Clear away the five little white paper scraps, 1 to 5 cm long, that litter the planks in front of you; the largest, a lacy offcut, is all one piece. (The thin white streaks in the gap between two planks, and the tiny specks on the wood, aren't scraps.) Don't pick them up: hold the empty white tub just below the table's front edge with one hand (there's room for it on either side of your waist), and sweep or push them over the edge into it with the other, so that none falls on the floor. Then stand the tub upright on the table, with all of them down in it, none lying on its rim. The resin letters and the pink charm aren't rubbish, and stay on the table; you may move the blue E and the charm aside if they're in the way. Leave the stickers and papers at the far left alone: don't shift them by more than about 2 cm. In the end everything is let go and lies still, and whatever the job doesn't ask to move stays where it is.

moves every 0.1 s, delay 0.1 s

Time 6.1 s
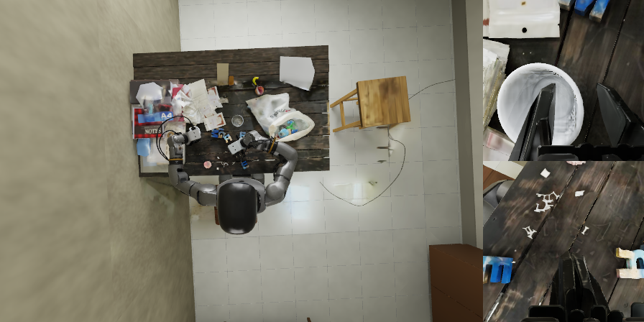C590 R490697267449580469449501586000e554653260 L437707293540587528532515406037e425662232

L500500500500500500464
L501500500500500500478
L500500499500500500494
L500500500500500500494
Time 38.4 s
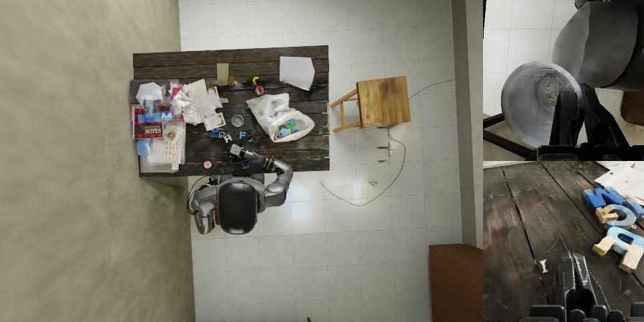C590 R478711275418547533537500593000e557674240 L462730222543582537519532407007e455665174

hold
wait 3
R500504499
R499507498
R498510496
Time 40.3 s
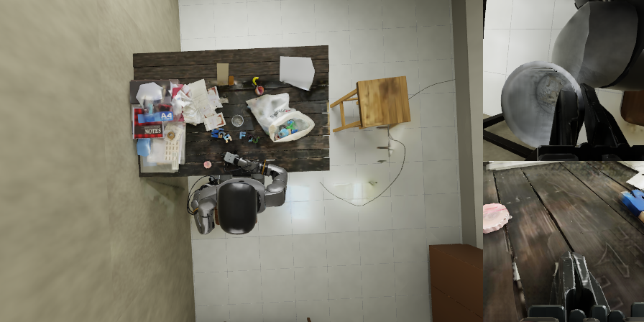C590 R468713264417545534538500593000e551679236 L462730222543582537519532407007e455665174

R482506468499485497500
R483506467499482497500
R483506467499481497500e489502501
R485507466499480498500e489502501
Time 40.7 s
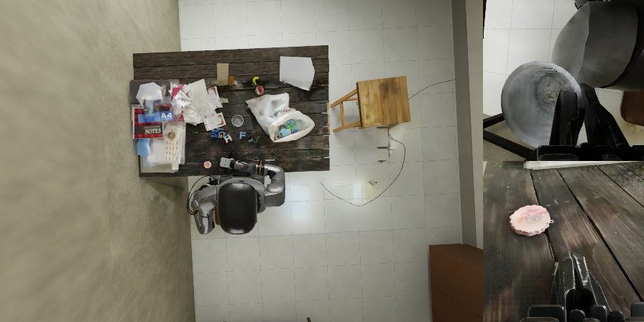C590 R461713254413545519521500598000e547680238 L462730222543582537519532407007e455665174

R486507467500480498500
R488507466500480498500
R490507464499479497500
R493507467499481497500
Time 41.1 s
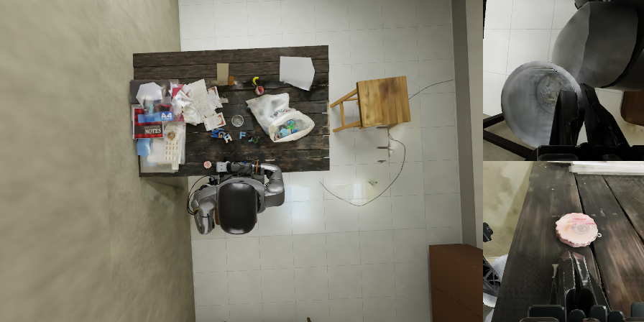C590 R455713243411545496495499600000e542680240 L462730222543582537519532407007e455665174

R495507470499483497500
R498506474499486497500
R499507477499487497500
R500506479500488498500
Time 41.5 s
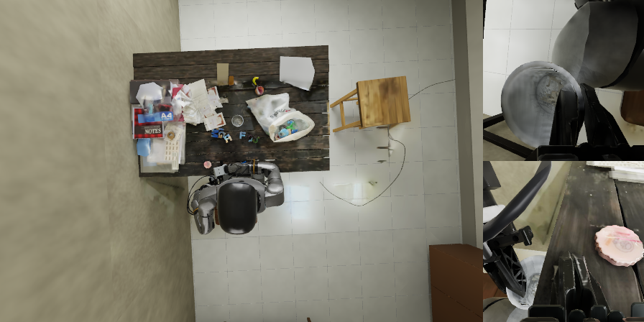C590 R453713235413545482479500598000e539679242 L462730222543582537519532407007e455665174

R500507480500488498500
R507501488500492497500
R514496495499496497500
R526482508500496495500
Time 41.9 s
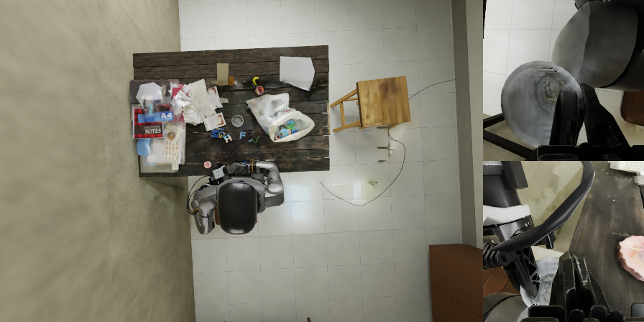C590 R454713231416547472468499595000e540677245 L462730222543582537519532407007e455665174

R533470519501495493500
R540466526502493492500e530475521
R543470526501492491500e530473516
R545476531502492490500
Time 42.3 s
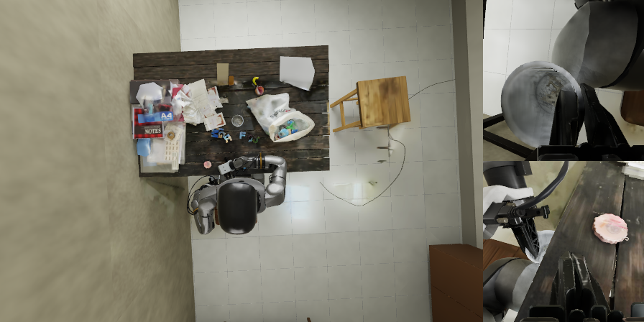C590 R467706240423556470463499593000e549670250 L462730222543582537519532407007e455665174

R546477534503492490500
R545478533503492490500
R544478533503493491500
R526485520501495495500
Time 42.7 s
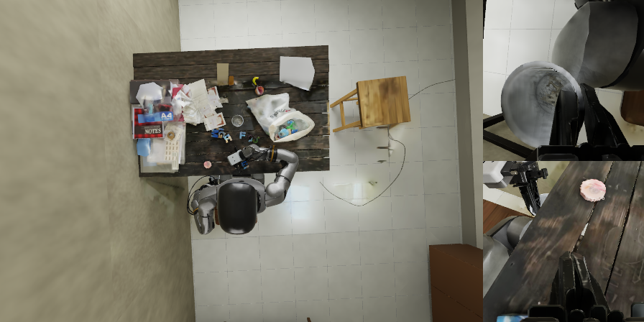C590 R487698254437570466453500588000e559658255 L462730222543582537519532407007e455665174

R510492509
R500496502
R499497502
R499497503
